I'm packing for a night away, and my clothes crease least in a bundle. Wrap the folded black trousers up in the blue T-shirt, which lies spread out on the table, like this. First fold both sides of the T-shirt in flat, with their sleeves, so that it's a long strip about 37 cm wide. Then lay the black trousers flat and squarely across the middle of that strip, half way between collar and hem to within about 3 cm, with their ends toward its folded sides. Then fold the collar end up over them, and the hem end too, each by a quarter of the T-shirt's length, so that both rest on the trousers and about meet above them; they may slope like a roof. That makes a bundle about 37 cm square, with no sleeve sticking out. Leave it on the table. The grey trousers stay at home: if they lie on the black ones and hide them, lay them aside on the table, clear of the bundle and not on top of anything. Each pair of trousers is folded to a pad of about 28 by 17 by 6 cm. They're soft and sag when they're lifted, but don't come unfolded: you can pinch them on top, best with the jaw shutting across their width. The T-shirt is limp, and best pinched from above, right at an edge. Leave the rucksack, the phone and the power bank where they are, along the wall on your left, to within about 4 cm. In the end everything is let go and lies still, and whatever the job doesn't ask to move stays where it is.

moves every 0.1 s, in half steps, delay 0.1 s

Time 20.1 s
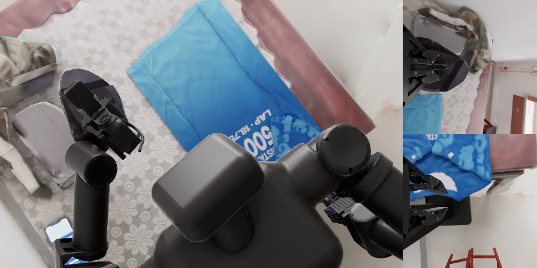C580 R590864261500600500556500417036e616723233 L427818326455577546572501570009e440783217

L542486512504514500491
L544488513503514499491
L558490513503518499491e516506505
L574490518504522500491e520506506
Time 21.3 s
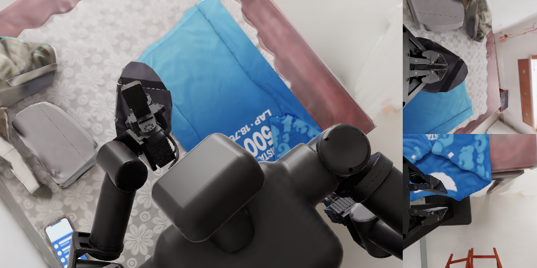C580 R590864261500600500556500417036e616723233 L461822329475577559592500539009e444785217

L550498508506520499491
L557498508506520499491
L563500505506522499491
L569500506504522498491
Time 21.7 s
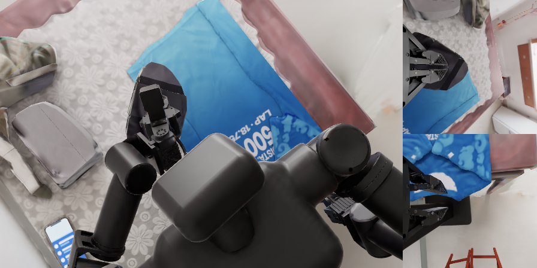C580 R590864261500600500556500417036e616723233 L473825329486576563597498524009e444785218

L539494506503512499491
L541494510506512499491
L556498509506518499491
L571502505504522498491
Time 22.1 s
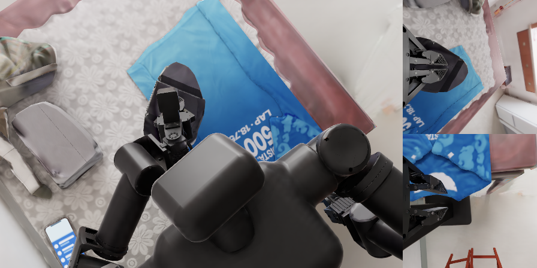C580 R590864261500600500556500417036e616723233 L484827329494576565599497512009e444785219

L542494508506514499491
L543494506506514499491
L560498507506518499491
L572502506505520496491
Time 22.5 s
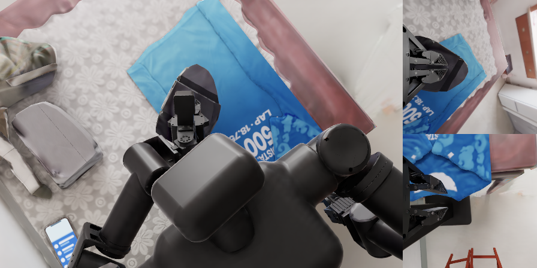C580 R590864261500600500556500417036e616723233 L496830328503575566600497499009e445785221

L542494508504512498491
L541494507506512499491
L558496509507518497491
L575500505507522497491
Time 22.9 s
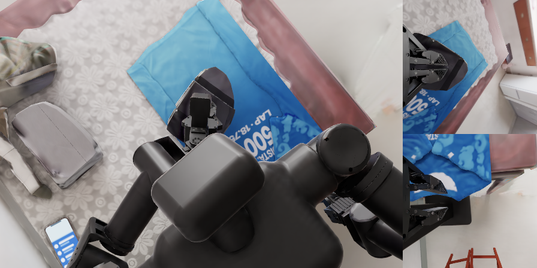C580 R590864261500600500556500417036e616723233 L507832328512575566599495487009e446785223

L544492509506512499491
L546496506501514498491
L560504507498522499491
L561504508500522500491
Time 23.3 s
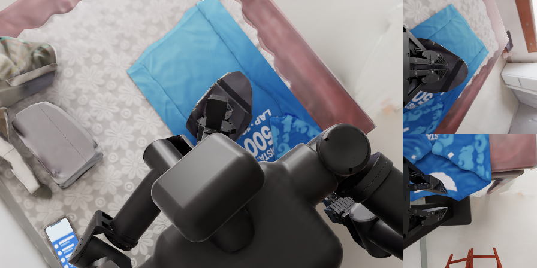C580 R590864261500600500556500417036e616723233 L518835326521575562596494474009e448784228

L543522511492518505491
L535542508483520508491
L523526512490514505491e509484553
L505534510490504505491
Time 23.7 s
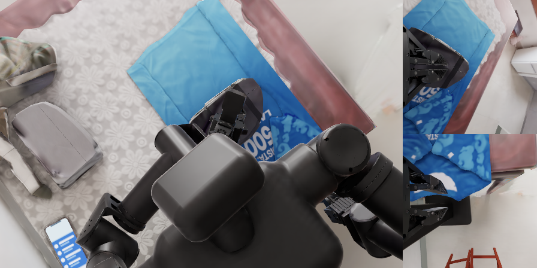C580 R590864261500600500556500417036e616723233 L525843326525582552592496462009e452782237

L502552508485502505491
L501550506487502506491
L500536504495500504491
L504526509
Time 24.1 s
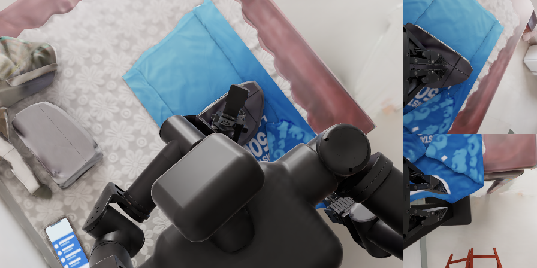C580 R590864261500600500556500417036e616723233 L525853327522587544592496462009e454781243

L503516507501500498527
L501502506501500498527
L500494504502500501522
L498496503502500501508
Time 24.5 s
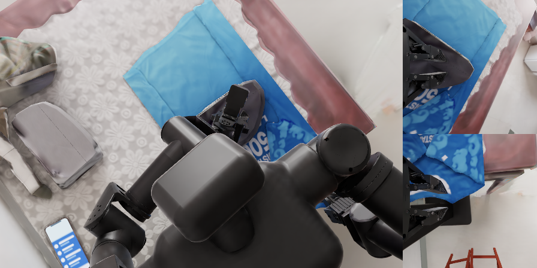C580 R590864261500600500556500417036e616723233 L525856327522587544592496462034e455781243

L501496503
L501496503
hold
hold
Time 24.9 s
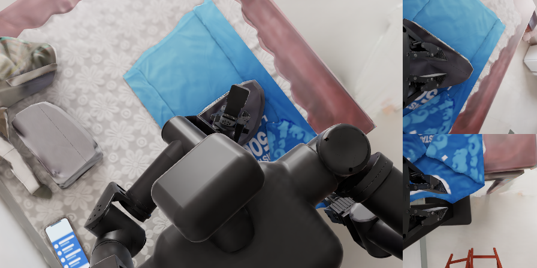C580 R590864261500600500556500417036e616723233 L526855327523586545592496462035e455781243

L497482501
L500464500
L500442504501500498506
L500430504501500498506
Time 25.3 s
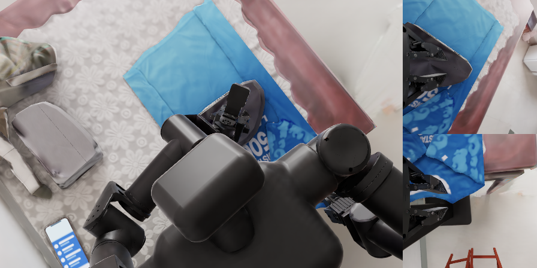C580 R590864261500600500556500417036e616723233 L526849327523587544592496461036e455781243

L498454506501498498505
L504484505e495494508
L504500498e495496508
L494502501
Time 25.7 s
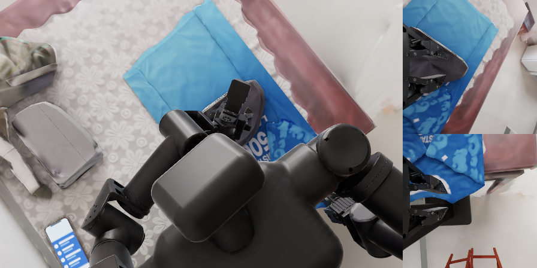C580 R590864261500600500556500417036e616723233 L526843327524586545592495462041e454780244

L494502501
hold
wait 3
L481498497501492503500
L464498494502484501500
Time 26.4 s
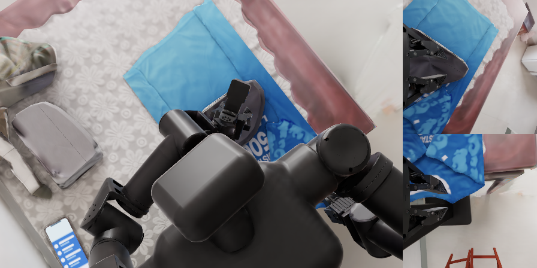C580 R590864261500600500556500417036e616723234 L523843328520586546593497465041e453781242

Re521502527 L449498487503476499500
Re525502532 L435498483503470502500
R497500498 L457498482500478500500
L457498482501478498500
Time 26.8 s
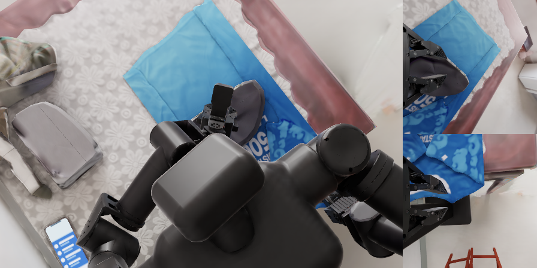C580 R589864260500600499557500418036e619723237 L512842325511586550598499481041e451783234

L442494487504472500500e480506457
Re520504529 L453502484502478501500e480502468
Re521504530 L454500483502480501500
R497500498 L444496483503474499500
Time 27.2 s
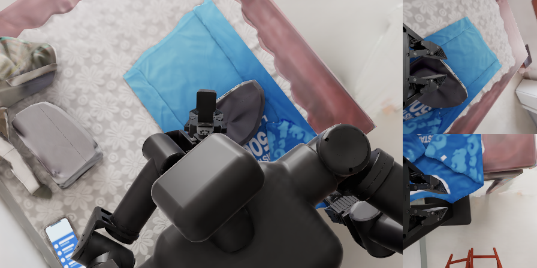C580 R590864261500600500557500418036e620723238 L501841324500584554600500499041e448785227

L455498485503478499500
L452498486502478501500
L441496484502472501500
L454498487502478501500
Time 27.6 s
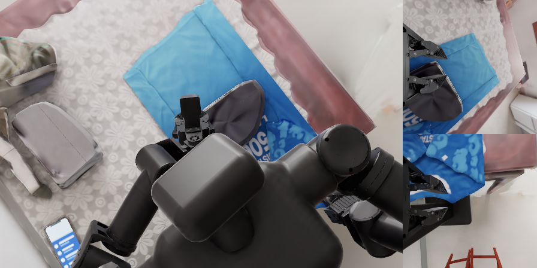C580 R590864260500600500557500418036e621723240 L488840322489583555598501519041e447785220

Re511504516 L455500485502478501500
Re511504516 L440496486504472500500
L454498487503478499500
L453498484502478501500
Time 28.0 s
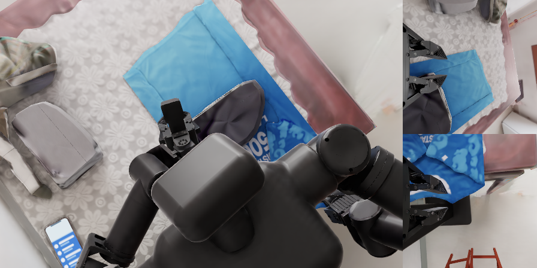C580 R590864260500600500557500418036e622723241 L478840319479582554594501535041e447786214

L440494486503472502500
L454498487502478501500
R495512492 L454498487503478499500e522504473
R491524485 L440496486504472500500e527506469
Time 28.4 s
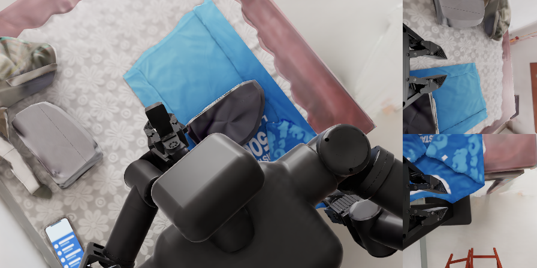C580 R589865260500600500557500418036e621724241 L466839317468580551586502551041e448786209

R494520487 L459498486503478499500
R496522491 L460498489503478499500
R498528492500498500500 L445494489504472500500
R498524492e499524509 L454496490502478501500
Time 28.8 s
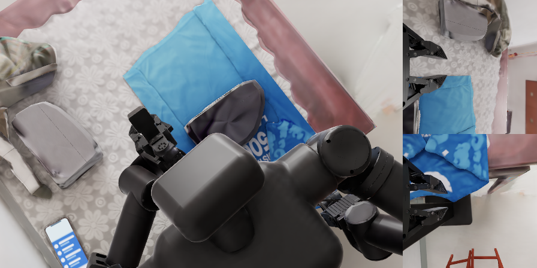C580 R588870258499600500557500418036e620728241 L454838314458578546575501566041e452787206

R499516497 L463498491500482500500e527504491
R501512498 L464498494503482499500e531506492
R503510499 L472500492504484498500
R501508498 L478500493503486499500
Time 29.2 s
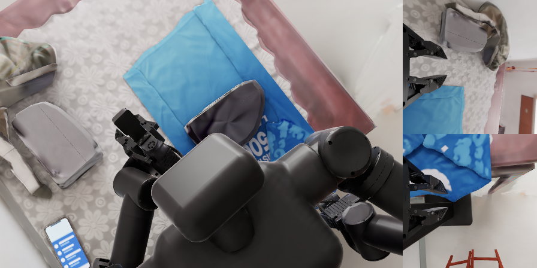C580 R588873258499600500557500418036e620731241 L446837313452577541566501575041e455787204

R501506498 L482498495500490500500
R502504497498500499465 L486498496500492500500
R502502497498500499465 L487498499503492499500e518502497
R502500497500500500475 L489500498501494498500e520502498
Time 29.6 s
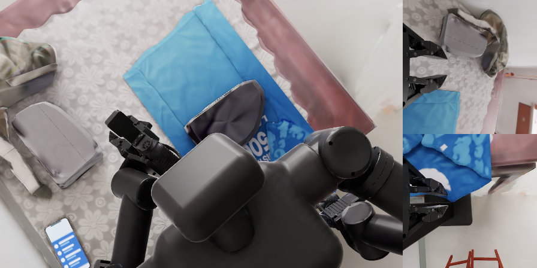C580 R587873258499600500557500418009e620732242 L441837312448576539561501579041e456788204

R503500495500500500492 L495502497499494497500
R503500495498500499492e505502510 L494500498
R502498497498500499492e507502511 L493500500503494499500
L494500498
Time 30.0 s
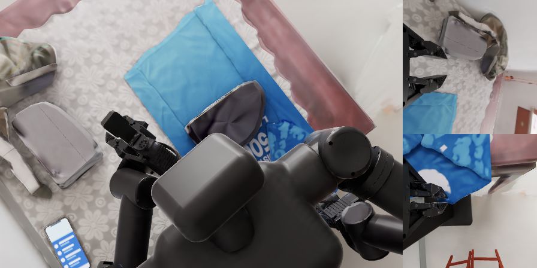C580 R588873257500600500557500418009e620732242 L439837311447576537557500582041e458788204

hold
hold
hold
hold
hold
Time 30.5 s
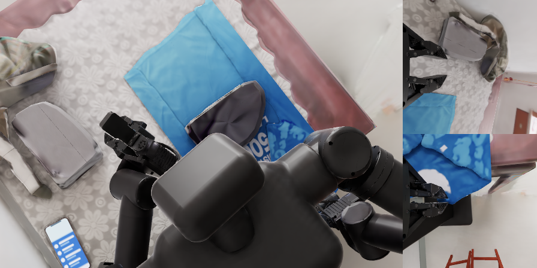C580 R588873257500600499557500418009e621730243 L439837311447577537557500582041e458788203

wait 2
R500476500504502500492
R499450502506502502492
R494420510510502504492
R488400523515500507492
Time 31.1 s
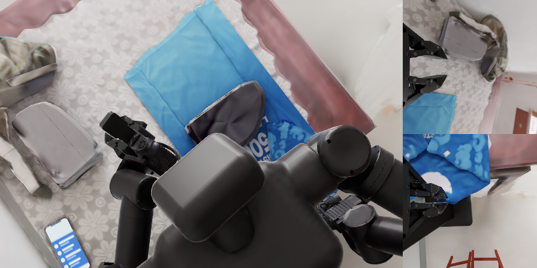C580 R587864258498600503556504418009e622723242 L439837311447577537557500582041e459788203

R479396534515500507492
R476400537513500506492
R467408552515498507492
R464414557515498507492
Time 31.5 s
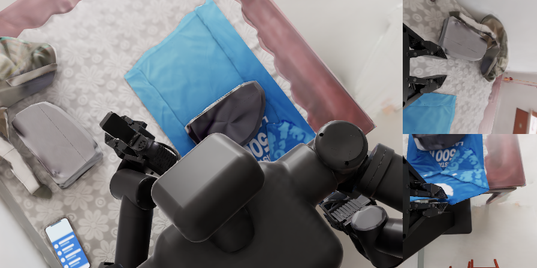C580 R581844266493599514557515419009e623707242 L439837311447577537557500582041e459788203

R454424568515498507492e493452500
R450432575515498507492e492468497
R452452572513498506492
R459470564511498505492
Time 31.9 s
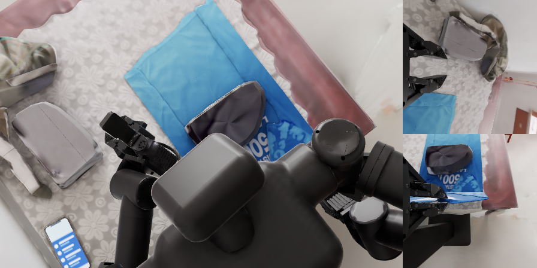C580 R571830279488597522557525422009e623700243 L439837311447577537557500582041e459788203

R458476566512498508492
R473484547508498505492
R471492546508498503492
R464494557508498503492
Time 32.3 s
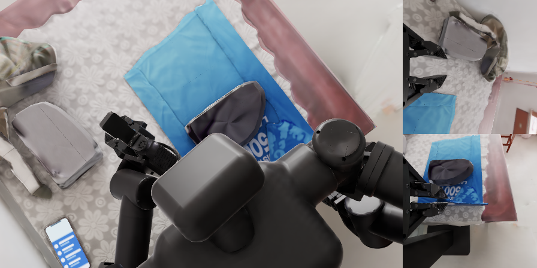C580 R565827287485595526558530424009e623703244 L439837311447577537557500582041e459788203

R452492572508500505492
R468494551507500504492
R467502552505498503492
R464510557
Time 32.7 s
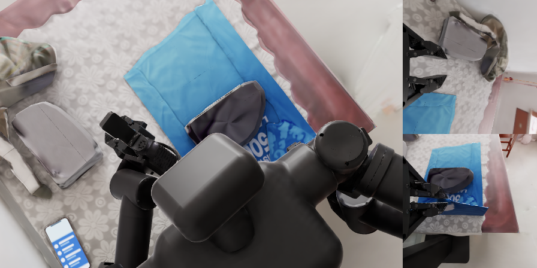C580 R559828296484595527558531424009e624714243 L439837311447577537557500582041e459788203

R451510573505498503492e490596501
R469506549505500503492e489560495
R472514548
R468528551502500501492
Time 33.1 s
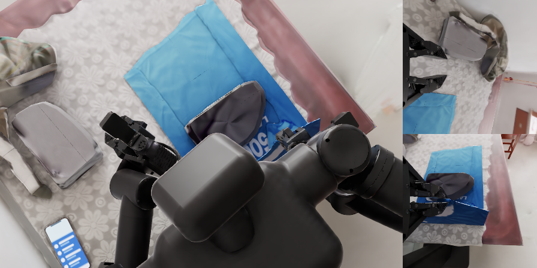C580 R552830305483595527558532425009e622728245 L439837311447577537557500582041e459788203

R458532563
R473520542
R477526540502498501492
R474540545
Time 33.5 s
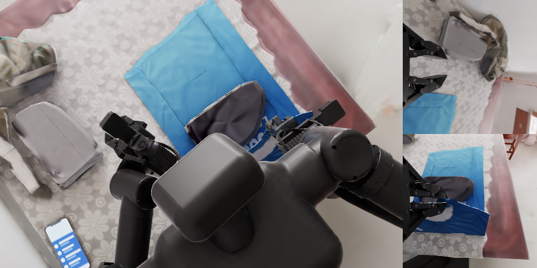C580 R545836313481594527558533426009e619743249 L439837311447577537557500582041e459788203

R468546553
R482528536
R485528531
R484536533502500501492
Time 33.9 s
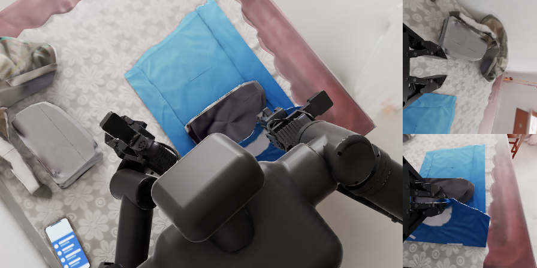C580 R541844320481594527559533426009e616753253 L439837311447577537557500582041e459788203

R487526527
R495508516502500501520
R498500511502500501520
R501498510503500499516
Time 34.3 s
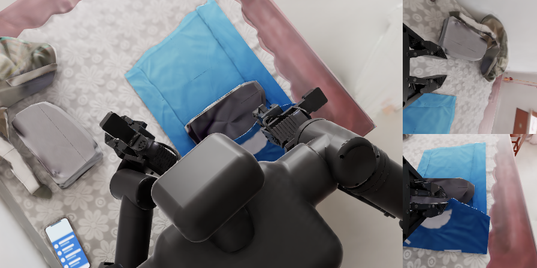C580 R539847322480594527559533426022e614756255 L439837311447577537557500582041e459788203

R502498508503500499506
R500500507
R500500504
R500498504
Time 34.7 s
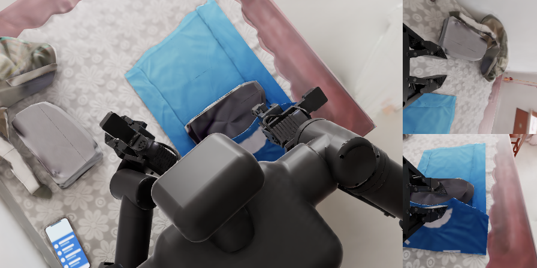C580 R539847323480594527559534427027e614756256 L439837311447577537557500582041e459788203

hold
R501486503502502501505
R501476503500502500505
R501456498500500500508
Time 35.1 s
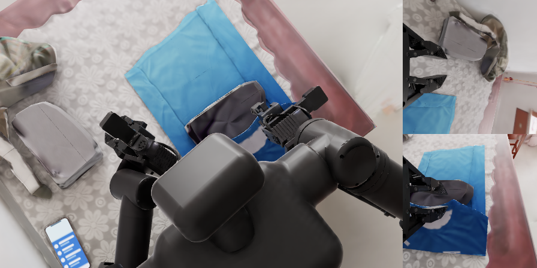C580 R539845323481594528559534426031e615756255 L439837311447577537557500582041e459788203

R500438500500500500506
R501460498
R500486500
hold
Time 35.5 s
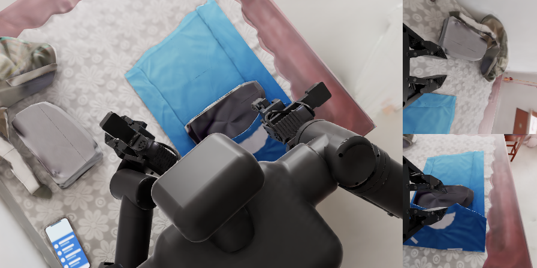C580 R539837323480594528558534426036e616755256 L439837311447577537557500582041e459788203

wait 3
R485504519
R471508538500498500500
R456510555502496501500
R451512559502496501500
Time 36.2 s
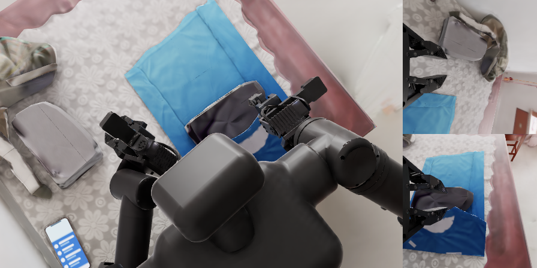C580 R535839329481594527560533427036e613760260 L439837311447577537557500582041e459788203

R447512561501496503500
R466506538
R468508539
R461518546498496499500
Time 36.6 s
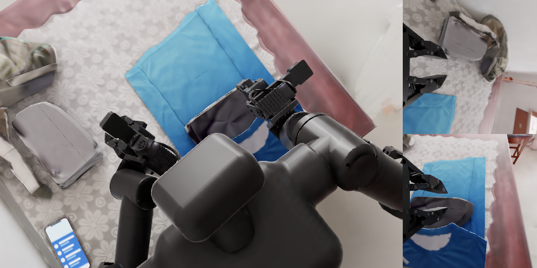C580 R528841338480594527561533428036e606769269 L439837311447577537557500582041e459788203

R451516559
R468506539
R468510536501498503500
R460520544499496502500
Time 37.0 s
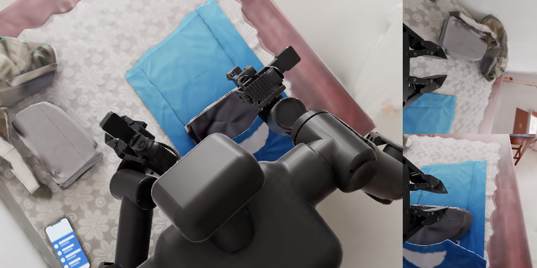C580 R521844347480595526562533429036e600775277 L439837311447577537557500582041e459788203

R452520557
R469512535
R468512532499496502500
R460520544
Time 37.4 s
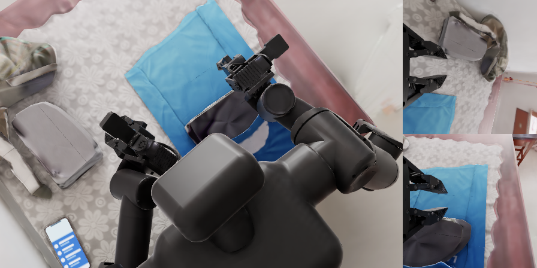C580 R515848355479595525563532430036e593779285 L439837311447577537557500582041e459788203

R453518560500496500500
R468510536
R469510535
R459520543499498502500
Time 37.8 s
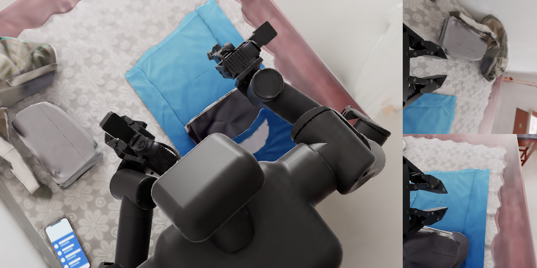C580 R509851364479595524565532431036e586781292 L439837311447577537557500582041e459788203

R450520556499496502500
R468510536
R469510535
R459520543500496500500
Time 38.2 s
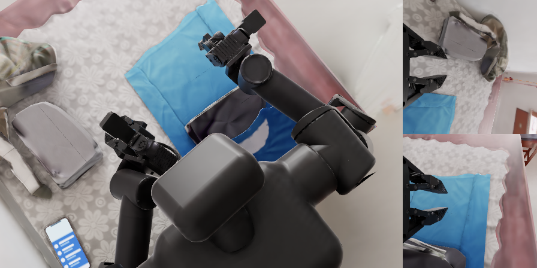C580 R502855373479595524566532431036e578782300 L439837311447577537557500582041e459788203

R451520554
R468508536
R467508533499498502500
R459520543497496501500
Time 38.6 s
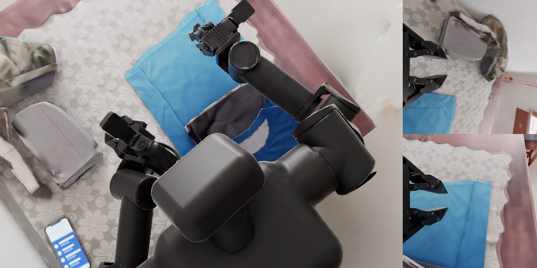C580 R495858381478595523567532433036e569782307 L439837311447577537557500582041e459788203

R451518554
R468508536
R468508532500498500500
R466516535500496500500
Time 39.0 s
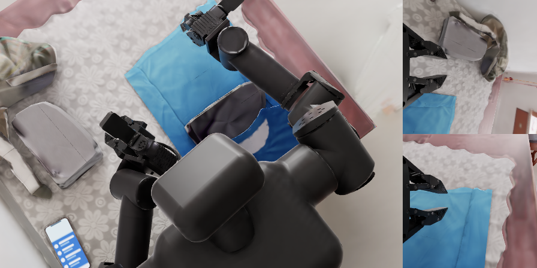C580 R489862389479595522568531433036e560780314 L439837311447577537557500582041e459788203

R462510537
R471508531
R476506523497498501500e470478533
R479506518e476478530
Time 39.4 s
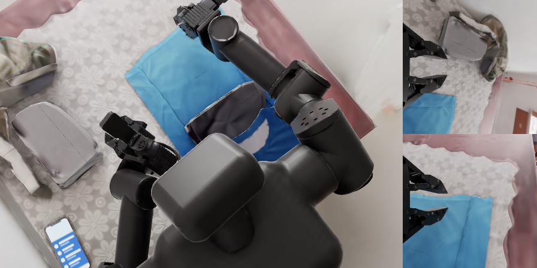C580 R483864395477595521568531434036e553776320 L439837311447577537557500582041e459788203

R486502522
R486502515
R486502510
R487502509
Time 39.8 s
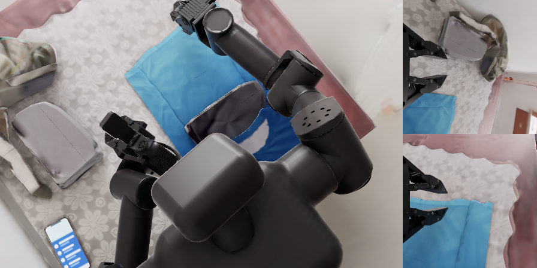C580 R481865399478595521569531434036e549773324 L439837311447577537557500582041e459788203

R489502507500498500500
R487502506
R489502507
R491500504
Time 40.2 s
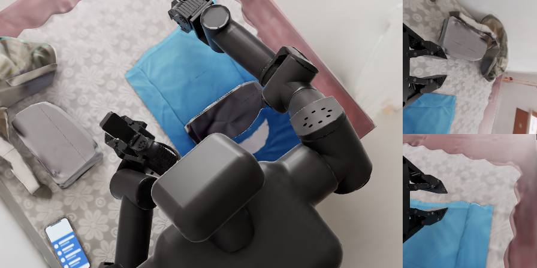C580 R480866400478595521569530435036e546772325 L439837311447577537557500582041e459788203

R494500501
R497500498
R497500498
hold
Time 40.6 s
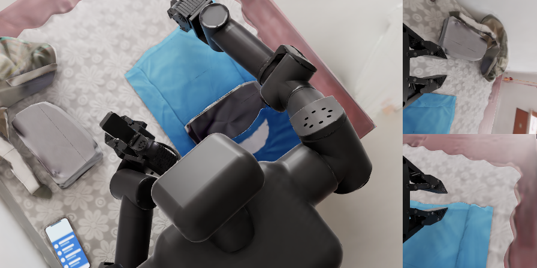C580 R479866400478595521569530435036e545771326 L439837311447577537557500582041e459788203

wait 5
R498504499
R498510499
R500512500
R500512500
R500510500
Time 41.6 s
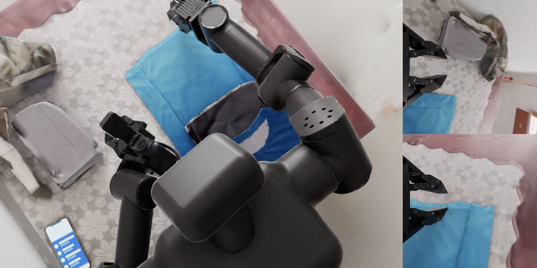C580 R479868400478595521569531435036e544771326 L439837311447577537557500582041e459788203

R498510499
R500512500
R500512500
R500510500
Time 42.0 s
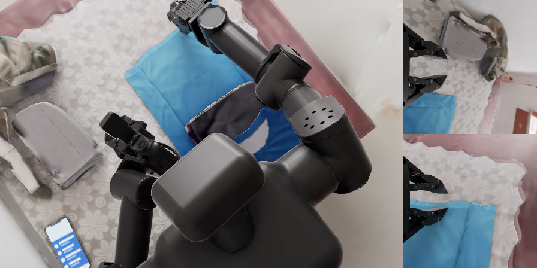C580 R479871400478595521569531435036e542770326 L439837311447577537557500582041e459788203

R498508499
R500506500
R500506500e501492510
R500500500
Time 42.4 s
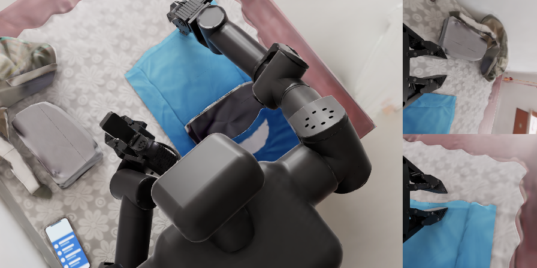C580 R478871400476595521568532434037e541769327 L439837311447577537557500582041e459788203

R500500500500500500500
hold
hold
R500500500500502500464
